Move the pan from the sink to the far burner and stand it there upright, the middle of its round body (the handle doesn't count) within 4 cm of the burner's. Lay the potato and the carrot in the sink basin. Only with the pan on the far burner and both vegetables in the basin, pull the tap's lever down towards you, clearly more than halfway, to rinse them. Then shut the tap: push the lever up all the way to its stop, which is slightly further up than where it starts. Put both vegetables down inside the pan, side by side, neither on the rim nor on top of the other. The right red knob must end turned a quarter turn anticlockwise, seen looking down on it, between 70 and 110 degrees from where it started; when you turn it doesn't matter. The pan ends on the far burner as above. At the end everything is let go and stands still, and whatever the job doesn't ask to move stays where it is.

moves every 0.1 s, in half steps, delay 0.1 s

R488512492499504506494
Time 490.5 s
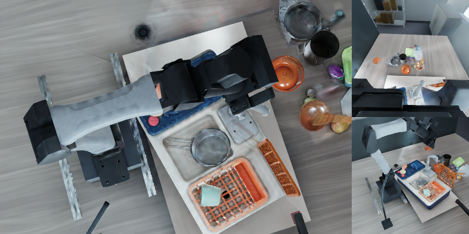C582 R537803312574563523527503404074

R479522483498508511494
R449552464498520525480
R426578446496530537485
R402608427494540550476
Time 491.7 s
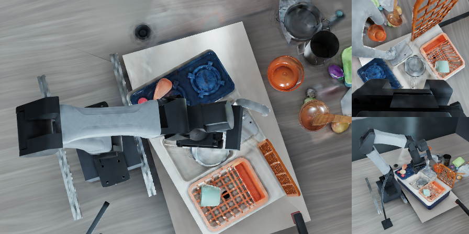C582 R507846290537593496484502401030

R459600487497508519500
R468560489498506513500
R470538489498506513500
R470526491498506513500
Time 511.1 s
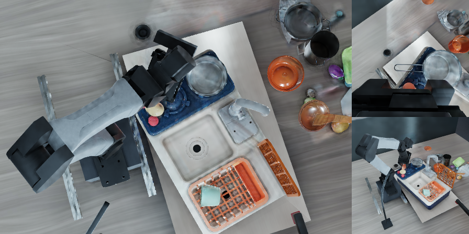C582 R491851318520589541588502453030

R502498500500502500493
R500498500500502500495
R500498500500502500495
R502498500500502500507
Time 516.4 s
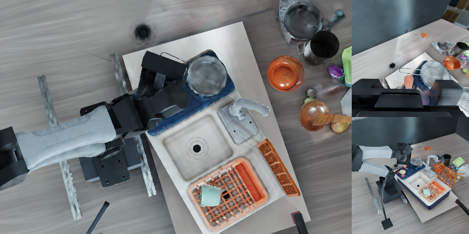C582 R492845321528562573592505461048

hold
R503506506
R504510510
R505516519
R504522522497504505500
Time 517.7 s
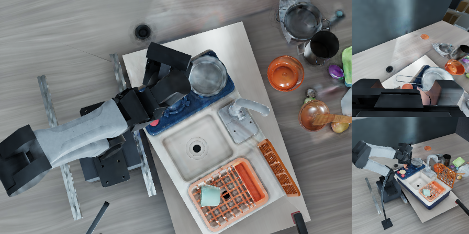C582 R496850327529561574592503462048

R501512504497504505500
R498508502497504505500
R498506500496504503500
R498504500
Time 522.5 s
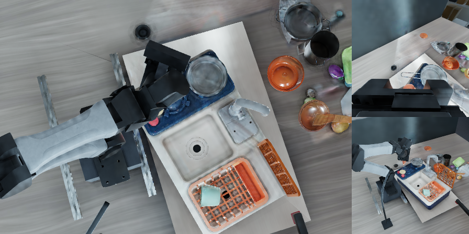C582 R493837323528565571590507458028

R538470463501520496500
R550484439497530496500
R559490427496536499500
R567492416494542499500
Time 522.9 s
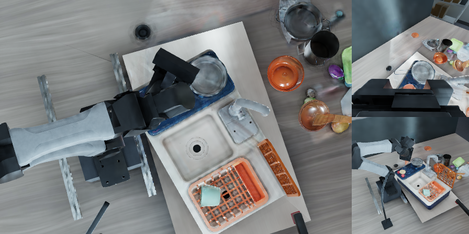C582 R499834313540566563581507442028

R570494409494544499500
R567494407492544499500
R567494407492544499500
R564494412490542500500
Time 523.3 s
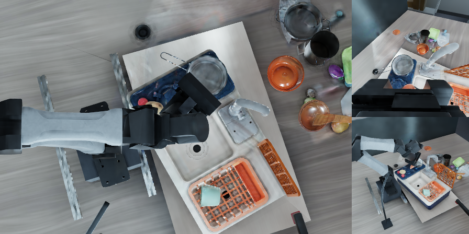C582 R508835299552570549562509422028

R562496414489540498500
R548508435491532497500
R536522451494524499500
R520556472496514501500
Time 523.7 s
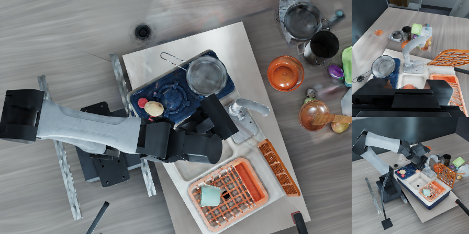C582 R516836289559572536548504412028

R505588483498510502500
R486616492499506508500
R479624495500506512500
R481598495502506510500
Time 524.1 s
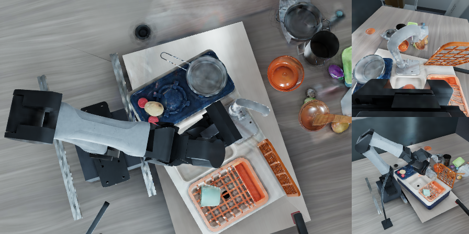C582 R520849287562571534546502411028

R481574497501504508500
R483544497501504506500
R487526496501504506500
R489518496
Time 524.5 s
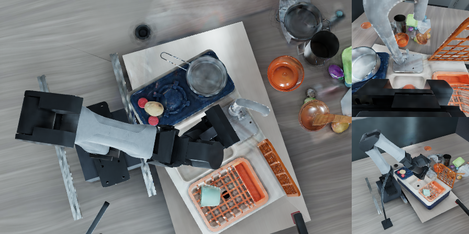C582 R518856288561572534546503411028

R489518496
R491516495
R491516495
R491514495
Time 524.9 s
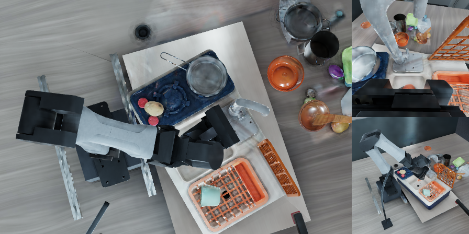C582 R518857287561572534545504411028

R491510497
R496504499
hold
hold
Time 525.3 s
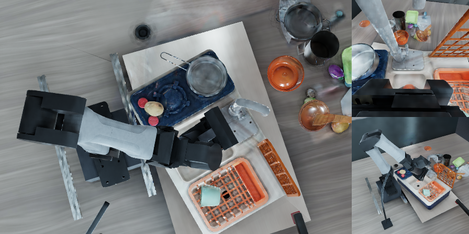C582 R517858287560573533544504410028

hold
R502508500
R502516500
R498530500
R494540501
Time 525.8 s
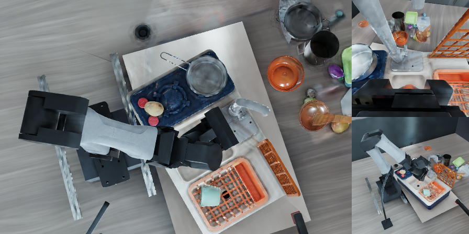C582 R518860287561572533544503410028

R494540501
R494536501
R496524501
R496516501
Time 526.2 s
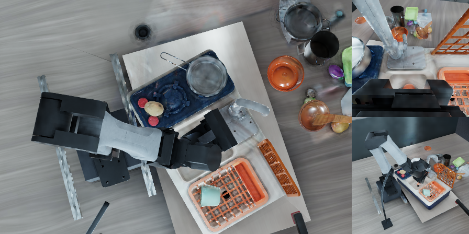C582 R518866287561572533544504410028

R498508500
R498504500
hold
hold
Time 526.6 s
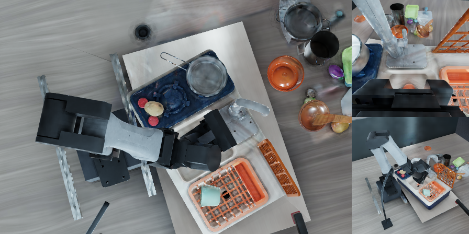C582 R517867287560573533544504410028

R500500500500500500514
R500500500500500500513
R500500500500500500507
hold
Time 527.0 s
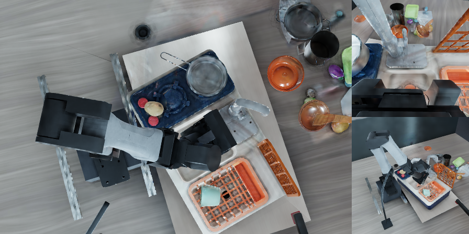C582 R517867287560573533544504410042

hold
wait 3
R500492500
R500482500
R502450500
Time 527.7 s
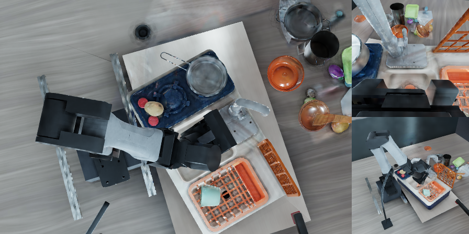C582 R516867287559573533544505410040

R512416498
R534374494498500486500
R545348492497500480500
R543358493497500480500
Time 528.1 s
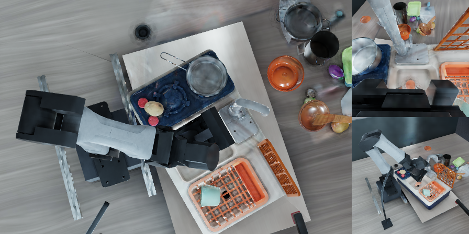C582 R513855288555576534543508410040

R535378494497500484500
R516420501499510494500
R501446508500522500500
R477464522503550516508
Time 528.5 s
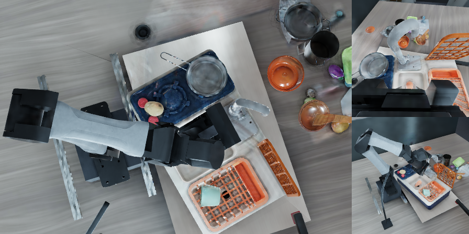C582 R514843287558576531539507408040

R459470535507572527508
R452470539508592533509
R451470535508606533500
R455470534508614533508
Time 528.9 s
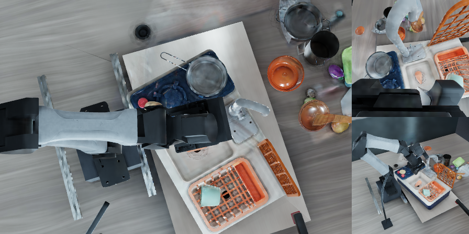C582 R502843295544588515505514401053

R458470538507618531505
R461472543507618529500
R460476549507618529500
R464478551508610525500
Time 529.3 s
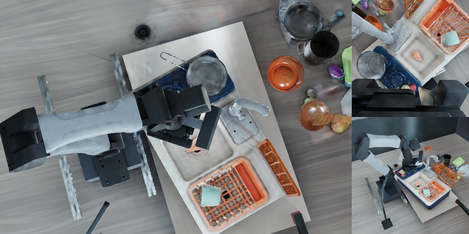C582 R490841301521597494450505413057

R471478554510604521500
R486478547510580512500
R497480541509560507500
R506480534510536500500
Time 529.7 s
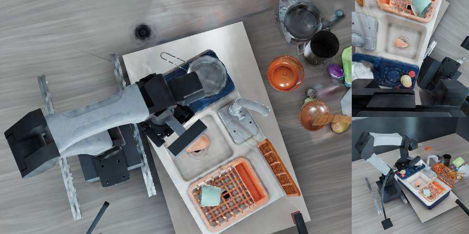C582 R485841306506599487418497443057

R509478527510520498500
R508478523508508497500
R507480519508502497500
R507480519508500497500
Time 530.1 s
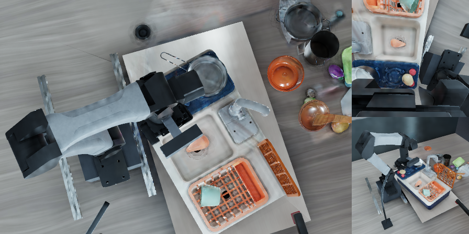C582 R485841307504599487413497451057

R507480517508498497500
R505484515506498497500
R502492510
R501496504
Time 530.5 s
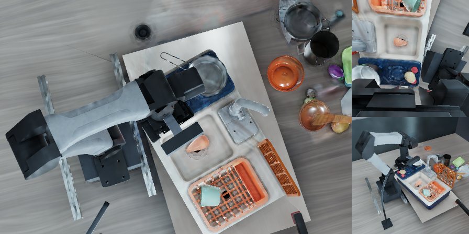C582 R486839309505599490413500450057

hold
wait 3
R499506496
R501512492502498500500
R498530488
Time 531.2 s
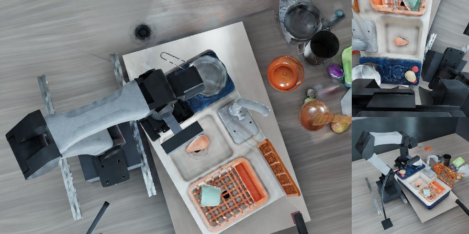C582 R486839309505599490413500450057

R497544484503496504500
R487548482499496506500
R483546483497494509500
R484544487497496509500
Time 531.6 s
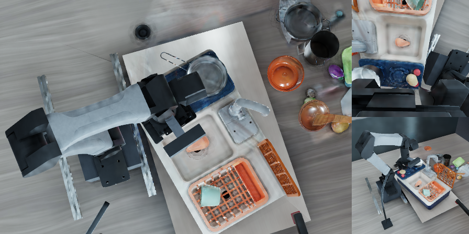C582 R487842309507599492414502449057

R484542487497498509500
R484540487497498509500
R484538487497498507500
R484534487497500507500
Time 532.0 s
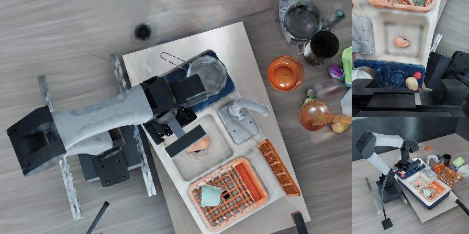C582 R488846308507599493415502448057

R482534487497500507500
R484532487497500507500
R484528487497500507495
R484524487497500507495
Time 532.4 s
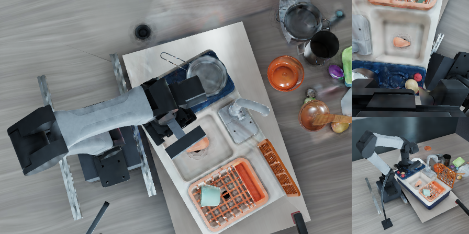C582 R487848308507599493415502448055

R484522489497500507493
R484520489497500507493
R484520489497500507493
R486520488497500507493
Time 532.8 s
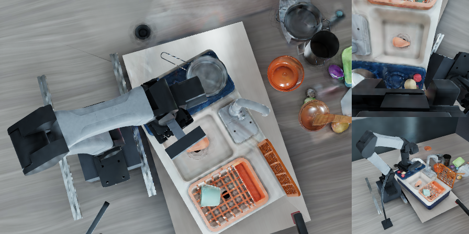C582 R487849308506600493415502448042

R488516492499500504493
R493508495498500502493
R495504495498500502493
R500500498500500500495
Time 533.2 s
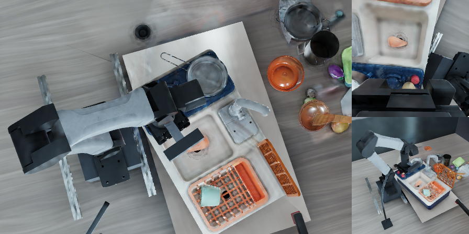C582 R486851307505600492414500448031

R498500498500500500493
R498500498498500500495
R498500498498500500495
R498500498500500500507
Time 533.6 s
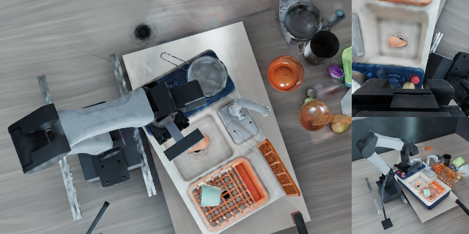C582 R486851307504600492414500448030

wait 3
R500492500
R500484500
R502456500
R504430501
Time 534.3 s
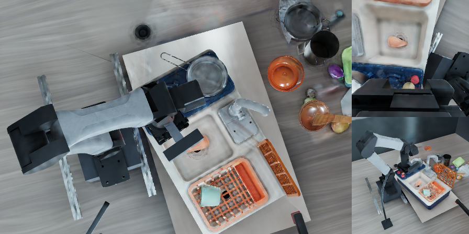C582 R484850306503600491414498448030

R513420506
R533420513506496487500
R539444503504482487500
R537464492502466489500
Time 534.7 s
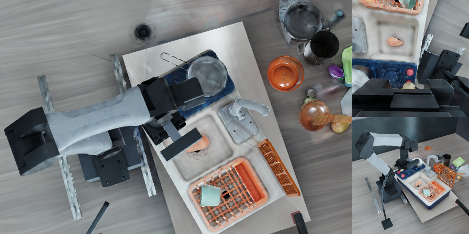C582 R483841305501600490415496447030

R542478473499438492500
R546482460497414492500
R554482450494396491500
R555482444492384489500
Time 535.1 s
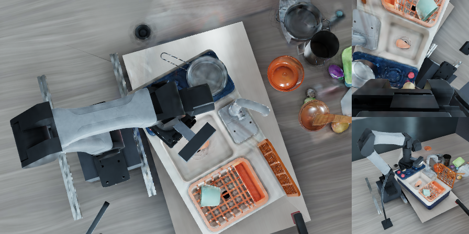C582 R487839300504600492437496423030

R556484438490378490500
R558484435490376490500
R560484433488376490500
R562482433488376490500
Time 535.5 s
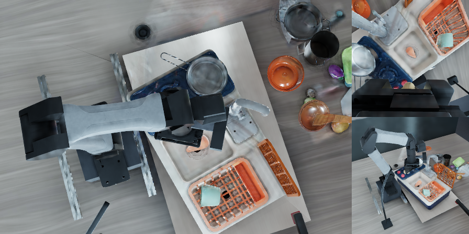C582 R492839291510599494489495401030

R564482434488376490500
R564482436488378490500
R560482447492392491500
R556482458494408491500
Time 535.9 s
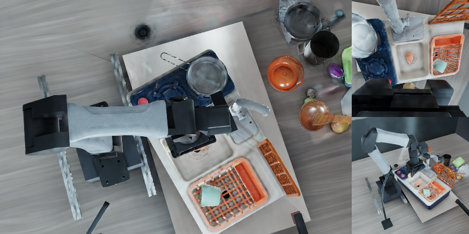C582 R497839280515599496543490410030

R547490476496436490500
R540498487498458490500
R533526492501476494500
R525554494501486496500
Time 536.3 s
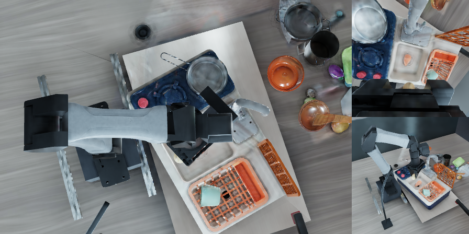C582 R503840276520598498564486425030

R513588494500492502500
R505602493501496506500
R505598491501498506500
R503590493
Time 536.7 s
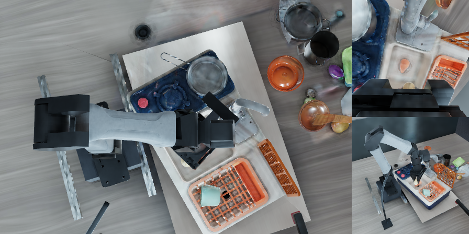C582 R505854275520598499566485427030

R505566495
R504550497
R506530499
R506520501
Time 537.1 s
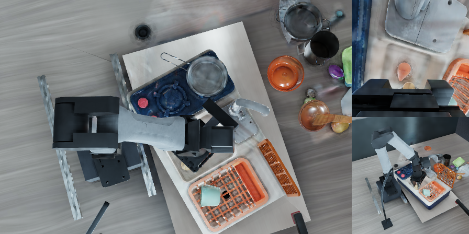C582 R505866274519598498567486427030

R504510501
R506506501
R506504501
R506504501
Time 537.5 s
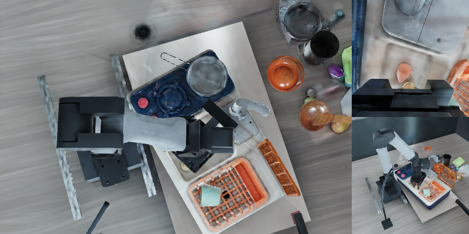C582 R505866274518598499567486427030

R506502501504500499514
R506502501504500499511
R506502501502500500505
R507500503
R506498501
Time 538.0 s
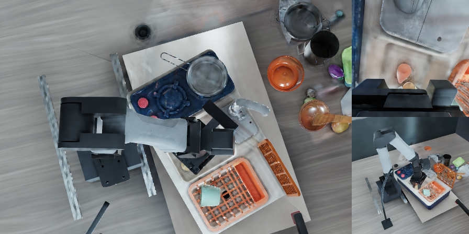C582 R505867273518598500567488427038

R506496501
R506496501
R506496501
R506496501
R506496501
R506496501
R506496501
R506496499
R506496499
R504498499
hold
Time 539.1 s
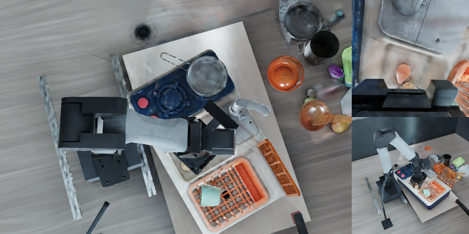C582 R506867273518598500567487427039

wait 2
R498492500
R498482502
R497452505
R499424506
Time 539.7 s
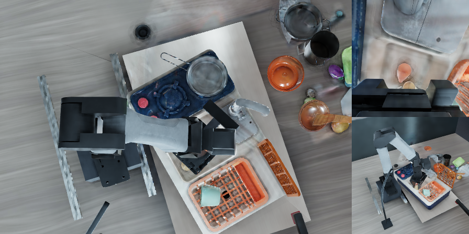C582 R504865274514599500567490427039

R504390510500502490500
R506372513500500488500
R504376513500500488500
R506388513500502490500
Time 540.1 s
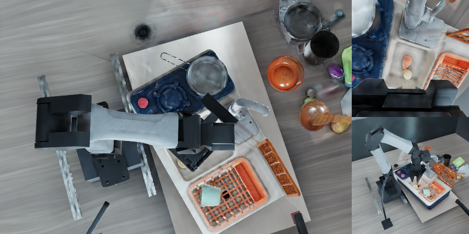C582 R503845275516599500567489427039

R508426513504502489500
R513454514509504484500
R527480526527506469493
R541488538547508453493
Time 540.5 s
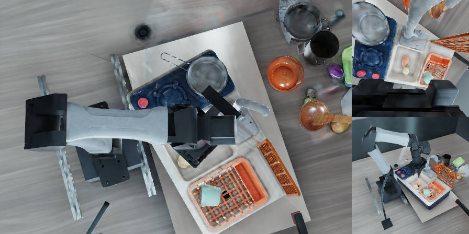C582 R505836277523597502566486426037

R553494548563510439490
R540510558573506441500
R538518571579500442494
R537518577583498441500
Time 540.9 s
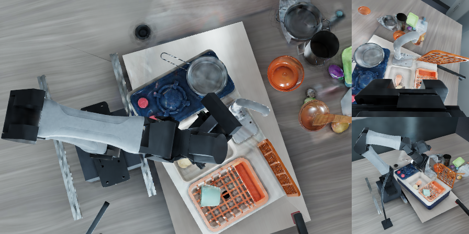C582 R520833281565572526553483417025

R530516580582496447500
R517518578582494456500
R499524567569494476500
R481534556556494496500
